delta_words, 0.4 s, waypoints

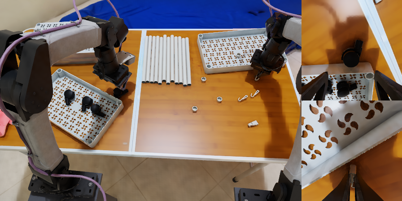R 383 687 497, 0 100 1, 86 1 -52, 6. L -157 622 432, -1 100 0, 83 1 -56, 64. Camera 704, -4 87 50, 100 5 0

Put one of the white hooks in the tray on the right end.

R left 1 up 18 near 2 tipaway 0 close 6 L right 2 down 55 near 8 tipnear 1 open 1
